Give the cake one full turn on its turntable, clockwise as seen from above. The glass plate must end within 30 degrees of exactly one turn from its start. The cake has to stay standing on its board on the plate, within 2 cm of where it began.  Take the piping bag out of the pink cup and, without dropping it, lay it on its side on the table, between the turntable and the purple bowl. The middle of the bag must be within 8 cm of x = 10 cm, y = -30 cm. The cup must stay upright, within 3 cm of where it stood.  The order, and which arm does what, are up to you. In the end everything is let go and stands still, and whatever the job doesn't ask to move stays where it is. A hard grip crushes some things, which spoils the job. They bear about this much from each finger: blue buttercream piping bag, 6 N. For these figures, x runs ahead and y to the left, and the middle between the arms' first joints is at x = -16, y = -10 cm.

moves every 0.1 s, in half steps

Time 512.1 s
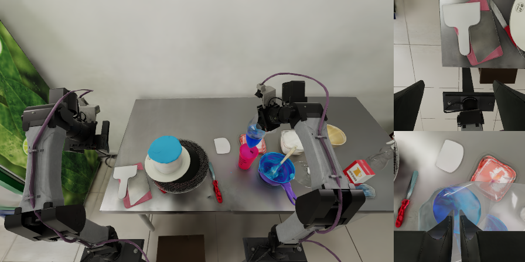C549 R564641376464567566588500548006 L406640348505590544600495501087

R496490499
R498490498
R498490498
R498492498
R500494498
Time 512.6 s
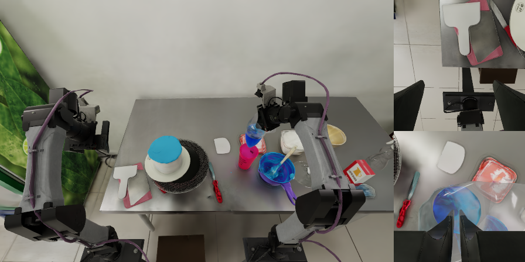C549 R564641376463566566587500549006 L406640348505590544600495501087

R502496498
R502496498
R502496498
R502496498
hold
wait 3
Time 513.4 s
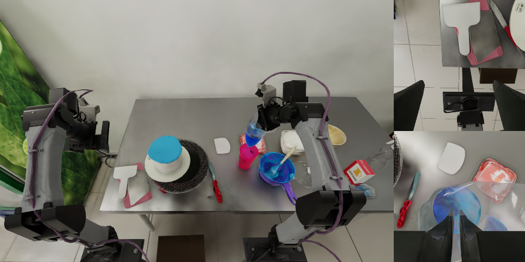C549 R563640376463565566587500549006 L406640348505590544600495501087

hold
hold
R483504485502502502500
R465504469507504503500
R446512446507508505500
R439520435503514508500
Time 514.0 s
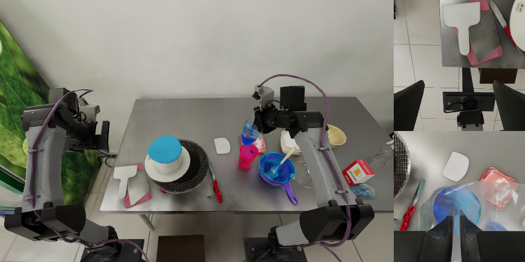C549 R557637371460557572586497550006 L406640348505590544600495501087

R450528443499518506500
R457536448499522506500
R456540453501524506500
R462542456499524504500
R472560464499524504500
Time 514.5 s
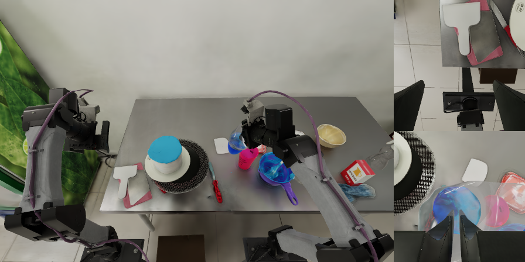C549 R543639359459548577588499548006 L406640348505590544600495501087

R482582475501526504500
R491590481496524501500
R503600491494522499500
R511604504498520498500
R515602504495518497500
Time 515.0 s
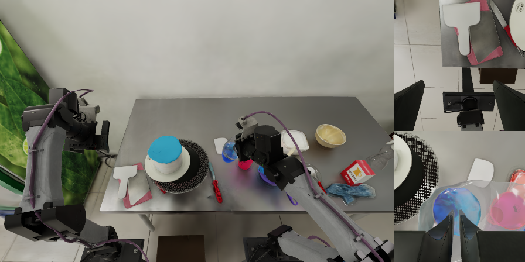C549 R539651356462542582591500542006 L406640348505590544600495501087

R512608500493516497500
R510608500495514497500
R510602498497514496500
R513606496495514497500
R515606493495512497500
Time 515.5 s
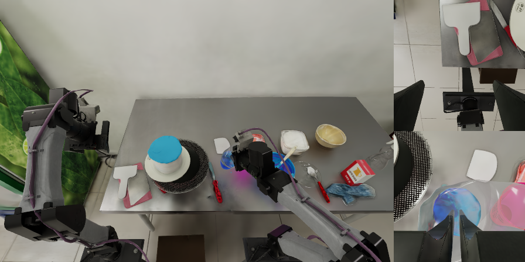C549 R538668357464540585592500539006 L406640348505590544600495501087

R521596482495512495500
R523586470493510495500
R527570457491510493500
R530558448489510494500
R533556440485508492500
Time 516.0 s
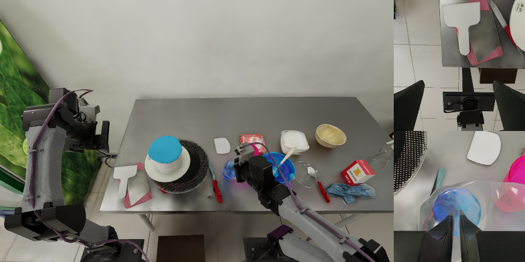C549 R542680349466541584593500538006 L406640348505590544600495501087

R536562437482510491500
R536572437480508489500
R536588437476508488500
R536606437469508485500
R534616438465508482500
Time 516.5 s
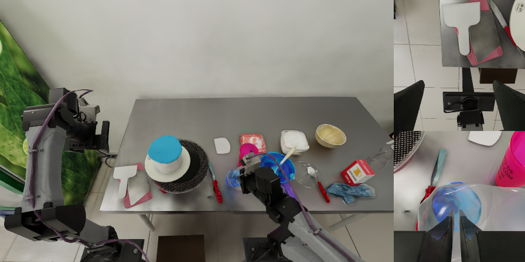C549 R545683339466544583593501537006 L406640348505590544600495501087

R530606450467508483500
R529606455469508483500
R528596461473508484500
R526592463473508484500
R527584467475508486500
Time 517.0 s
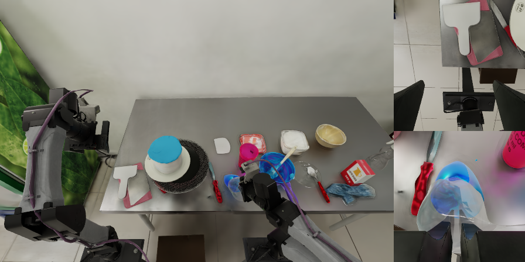C549 R547692334468553578593501537006 L406640348505590544600495501087

R526574471480508487500
R524572472482506487500
R524568472482506487500
R522564474484506487500
R522562474484506488500
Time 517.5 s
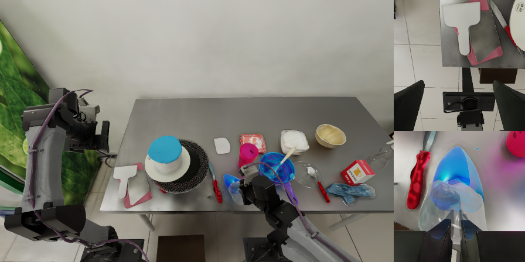C549 R548696332469556577593501537006 L406640348505590544600495501087

R522562474484506488500
R521556478486506488500
R519552481486506488500
R519548481486506490500
R519548483486508490500
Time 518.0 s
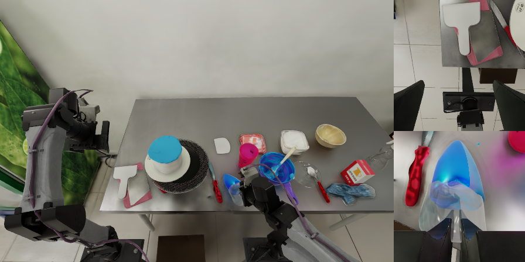C549 R549698331469557576593501537006 L406640348505590544600495501087

R519546483486506490500
R519546483486506490500
R518538485488506490500
R512526490492506491500
R510512496497504494500
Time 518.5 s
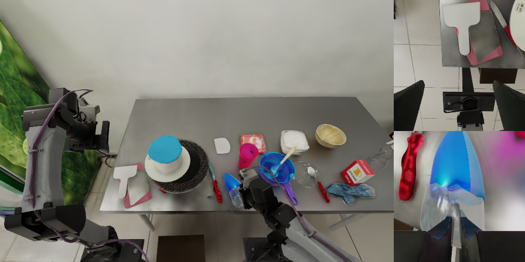C549 R550702329472561574594500535006 L406640348505590544600495501087

R510510496497504496500
R508508497
R506506499
R506506499
R504504499
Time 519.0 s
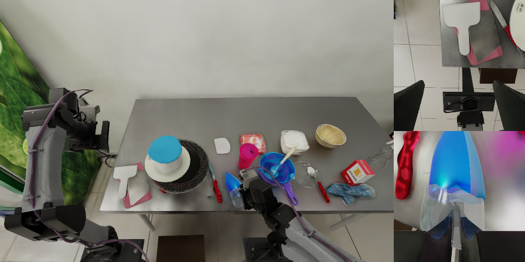C549 R550703329474562574594500534006 L406640348505590544600495501087

hold
hold
R502502500500500498539 L522510496502506500494
R502502500500500498539 L543518493504510501494
R496478503502498502522 L565524487506516501487
R493458505505498503500 L576520481511516502490
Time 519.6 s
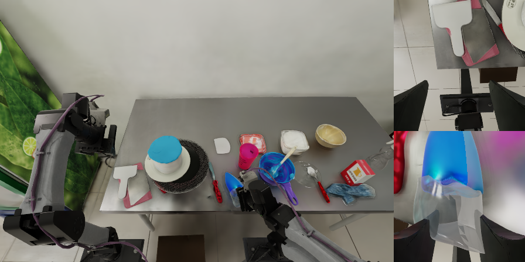C549 R553706326477567571594497533044 L413645348508590543600494493075

R488444510507496505500 L568516481511514502494
R484410523512496508500 L568518481509512503489
R484390525514498510500 L568522483509512503490
R482390525514496512500 L564522483509512503495
R490390528510502511511 L564522483509510503490
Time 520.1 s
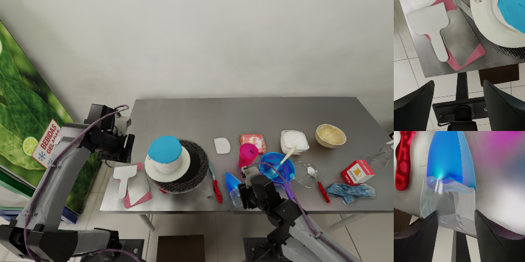C549 R553696327479568571595497532046 L429651345513588545598496479060

R500392526505506507511 L566524485511512502490
R500400526503506508506 L562522486511510502494
R507402527501508508513 L562522484509510503489
R513402528499512506513 L564522485511510502490
R509406529499510508507 L561520486510510500494
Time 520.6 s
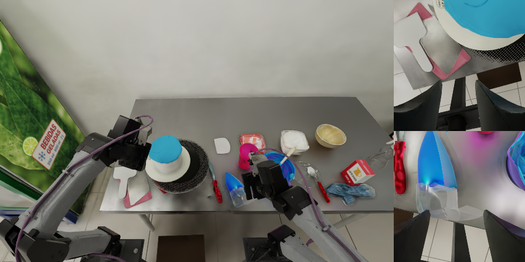C549 R559681329489572568598496521068 L444658343518586547594499467042

R509404529501510508512 L561522486510510500490
R512404526499510508512 L564522485511510502490
R509408529501508508507 L561520486511510502494
R505416528503506508508 L561524488509510503489
R502428522503504508507 L563530490509512503490
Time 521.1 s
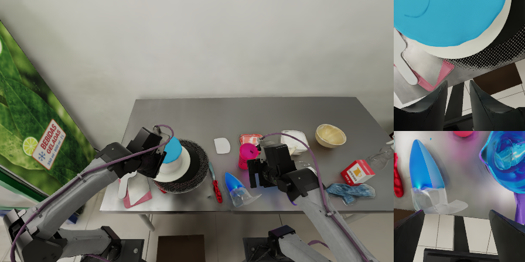C549 R563670332497577564599495510082 L457663341523584549590501457027

R499436520505502507500 L561532490507512503495
R495446517508500509500 L563536490505512505490
R488458514510496509500 L567534491507512505490
R486466511510494509500 L563534490507512505494
R486468511510494509500 L561536490507512505493
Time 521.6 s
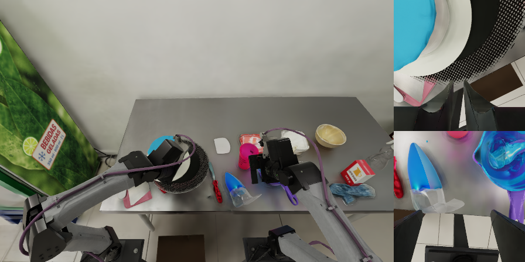C549 R565666334500578562600495507086 L472669339528582549584503446012

R486468511510494509500 L563538490509514505493
R486468511510494509500 L559538490507514505500
R487474508507494507500 L539548491505510505496
R493484505505496505500 L522552496505504505500
R496490503 L510552496
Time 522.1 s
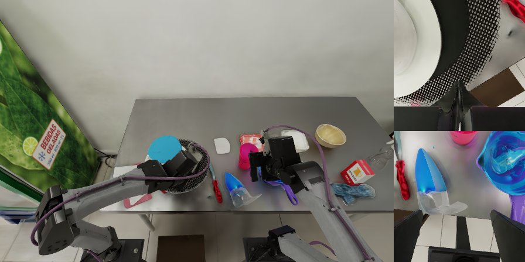C549 R564663335496576564600498508086 L484679337532580550579506439000

R498494502 L508542497
R498494502 L504534497
L502528500
L500526500
L500520500
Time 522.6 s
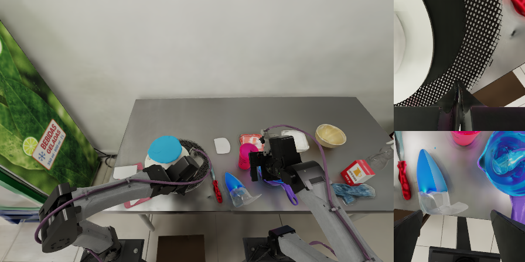C549 R563662335495576565600499509086 L484685337531581550579507439000

L500518498
L500518500
L500522500
L500522498
L500516498
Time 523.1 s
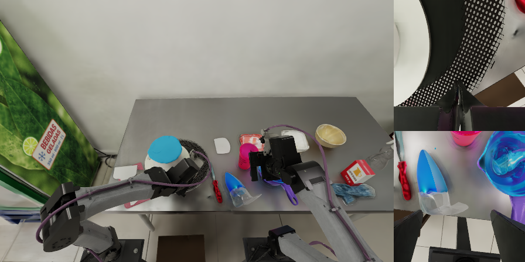C549 R563662335495576565600499509086 L484688337532580550579507439000

L500508498
L500508498
L500508498
L500508498
L498508498
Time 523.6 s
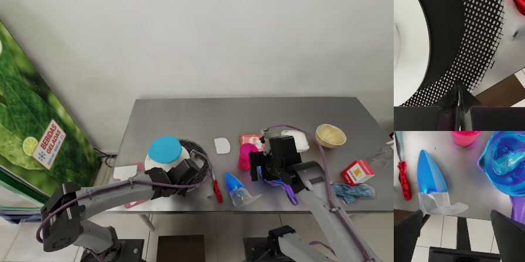C549 R563662335495576565600499509086 L485688337532580551579508439000

L498508498
L498508498
L498508498
L496508499
L495508497
L495508497
L496508499
L483508495498502500500
L468508493
L440510492496504499500
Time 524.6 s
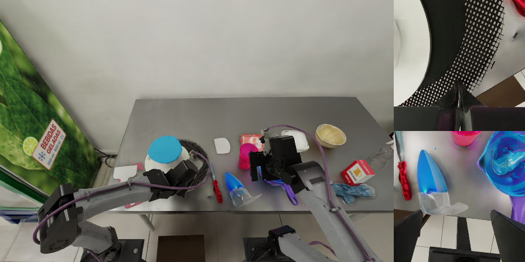C549 R563662335495576565600499509086 L483688337533578553579508439000

L416510494495504497500
L413508498495504497500
L415510510493506497500
L420508519493508495500
L426510520493510495500
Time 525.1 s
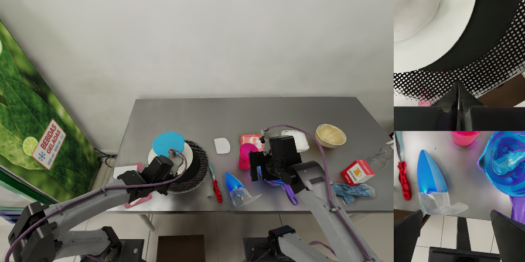C549 R563662335495576565600499509086 L466688340535577553582503442000

L432510528493512493500
L439508536492514491500
L449508535490516491500
L460508539490516491500
L467508546488518490500
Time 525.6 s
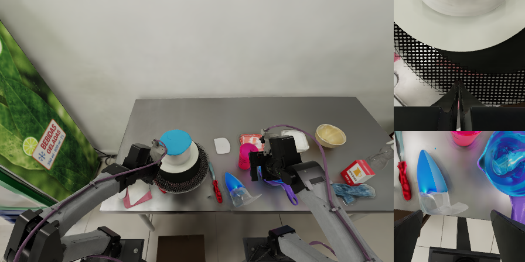C549 R563662335495576565600499509086 L452688351538576552582497443000

L472506549488516490500
L479506556488516490500
L486506563488514490500
L492506560488512490500
L502506560487512492500
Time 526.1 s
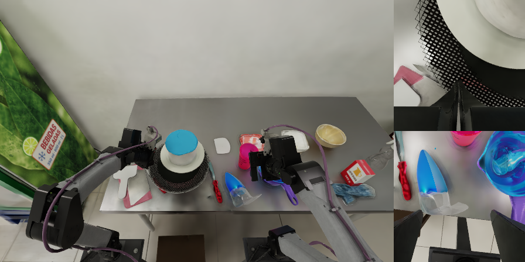C549 R563662335495576565600499509086 L447688366544577547581490442000

L509508563487510492500
L511508565489508494500
L521508565487508494500
L531508562485508496500
L532510560487506496500
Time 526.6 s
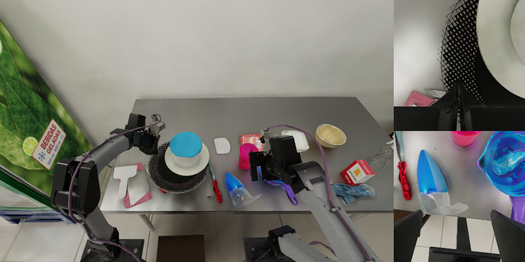C549 R563662335495576565600499509086 L449688380547578542579485440000

L542510558489504498500
L550510555490502500500
L551510552490502502500
L562512544491500506500
L569512539491500508500
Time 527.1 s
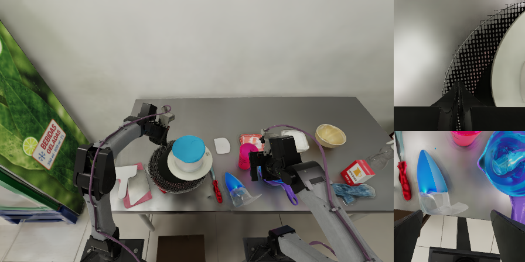C549 R563662335495576565600499509086 L461688394549579536577481439000

L568512533493498507500
L573512524493498507500
L577514514493498509500
L575514510493498509500
L579514499495498509500
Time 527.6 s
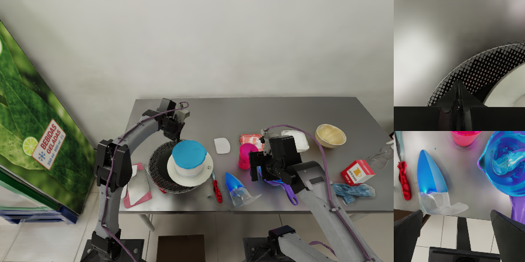C549 R563662335495576565600499509086 L475688399546582535577484438000

L581516489496498511500
L574516484496496511500
L573516474498496511500
L571516464498496511500
L563516463498496512500
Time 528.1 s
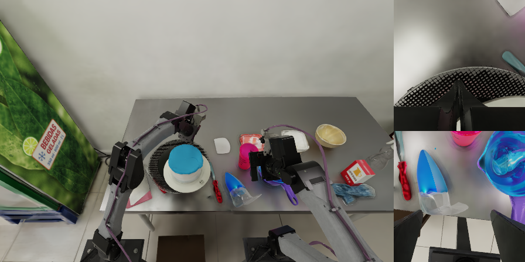C549 R563662335495576565600499509086 L493688394542584536577488437000

L557516454498496514500
L552516447500494514500
L544516448502494514500
L535518440504494513500
L527518429504494512500
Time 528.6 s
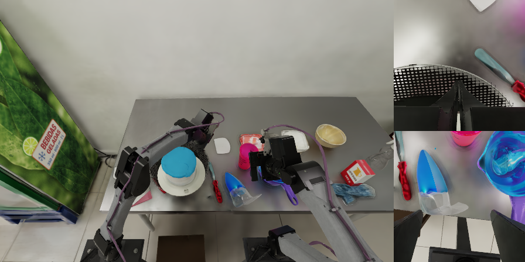C549 R563662335495576565600499509086 L504688384536585538578495437000

L522518427502494512500
L515518420502496512500
L506516416504496510500
L501516419501496508500
L488516415501496508500
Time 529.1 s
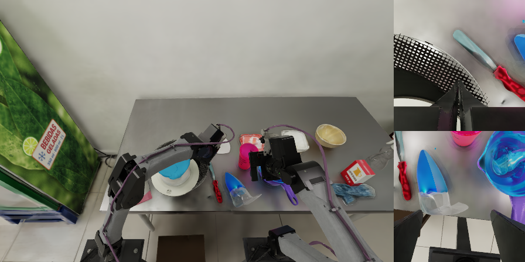C549 R563662335495576565600499509086 L509688367531584544578503438000

L480516414501498508500
L476514419501498506500
L464514419501498506500
L455514424503498504500
L452514429
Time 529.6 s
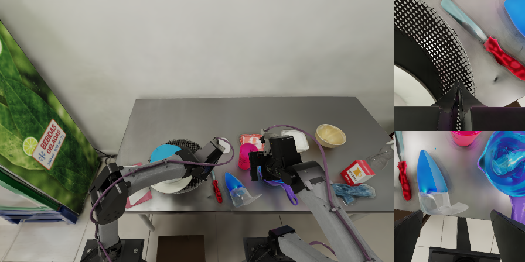C549 R563662335495576565600499509086 L505688352530582548578507438000

L441512435501498504500
L434512442502498502500
L432512446
L428510457498498502500
L434510470500498500500
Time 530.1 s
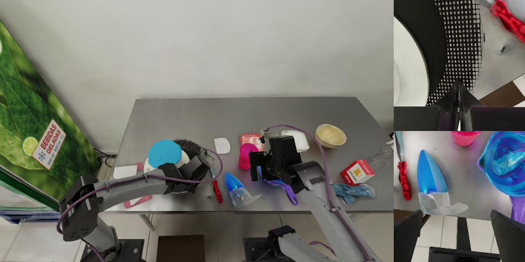C549 R563662335495576565600499509086 L493688340531581550578509438000

L441510477
L450510480
L459510485496502501500
L470508489
L472508492
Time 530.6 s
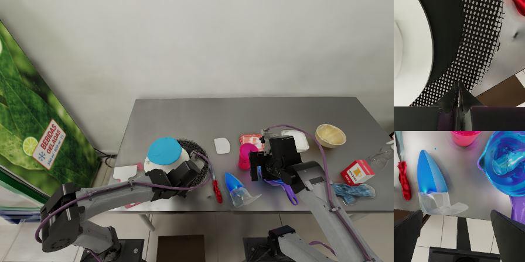C549 R563662335495576565600499509086 L485688337531579553579510439000

L475508494494502499500
L475508494494504499500
L473508494494504499500
L473508494496504499500
L473508494
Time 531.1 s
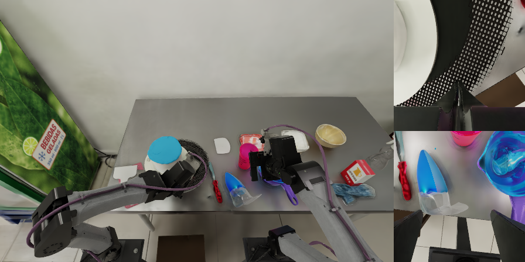C549 R563662335495576565600499509086 L481688336533578553579508439000

L479508495494502501500
L485508496494504501500
L489508496494504501500
L489508496494502503500
L489508496494502503500
L489508498494502503500
L489508496494502503500
L489508496494502503500
L489508498494502501500
L491508497
L489508496494502503500
L489508496494502503500
L489508498494502503500
L493504497494502503500
L497500496494502503500
L504494499
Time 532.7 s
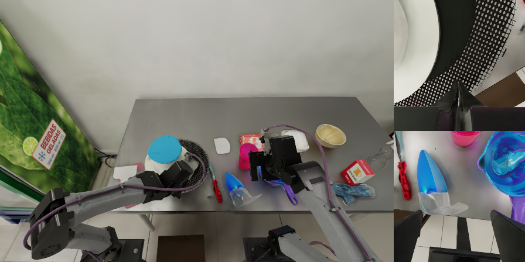C549 R563662335495576565600499509086 L480688336533578553579508439000

L510486500
L516478499
L520472499
L525460502499502494500
L531448503501502492500
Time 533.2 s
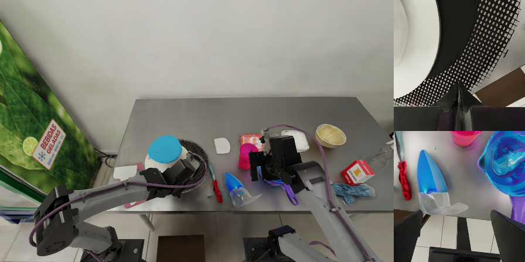C549 R563662335495576565600499509086 L479688336528582550579511439000

L535424502500502490500
L540400508504502485500
L534368496506504475500
L523352480505504469500
L494360477503504467514
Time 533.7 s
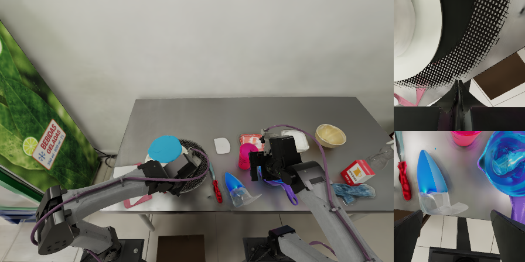C549 R563662335495576565600499509086 L478679333524586545578511438000

L474362488506504464512
L454390504507504468526
L440412518508504472517
L446430517509508478509
L441446512505510483517
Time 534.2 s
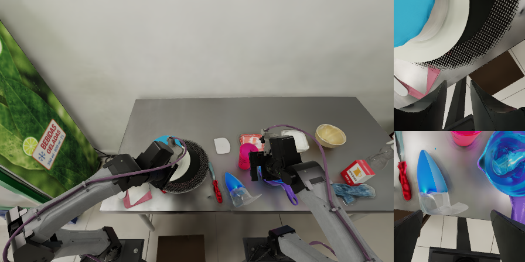C549 R563662335495576565600499509086 L466665333533582547580501441033

L433458509504512487517
L439462508506512487509
L438458506508514487517
L434456507508514487517
L440458506508514487509
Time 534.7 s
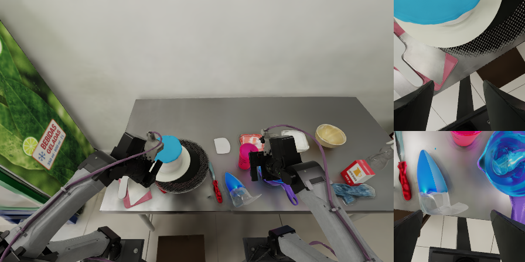C549 R563662335495576565600499509086 L451664336534583545582498442062

L450458506510516488517
L458460505510518488516
L462458504512516488509
L470456505514516488500
L483452505516516489500
